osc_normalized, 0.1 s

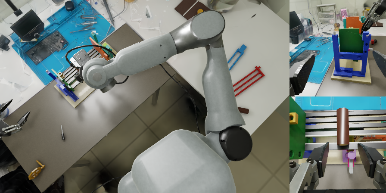R 539 57 163, 49 11 -87, 19 -98 -2, 46. L 525 329 213, 40 -90 -17, -91 -41 1, 83. Camera 98 34 1074, 22 -14 -96, -55 -84 0

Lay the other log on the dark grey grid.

[-0.004, 0.001, 0.002, 0.000, -0.003, 0.013, 0.08, 0.000, 0.000, 0.000, 0.000, 0.000, 0.000, -0.67]
